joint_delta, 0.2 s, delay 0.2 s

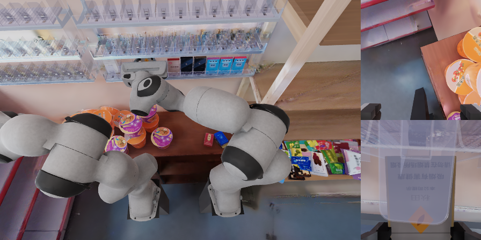R joints 17 -11 31 -124 -112 123 -13, 478 151 563, 99 -5 13, 6 100 -6, 49. L joints 35 -10 34 -127 6 119 41, 174 700 346, 0 0 -100, 94 -35 0, 78. Camera -191 12 1104, 52 -1 -85, -4 -100 -2

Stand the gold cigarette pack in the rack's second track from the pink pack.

R500503503490496488537498
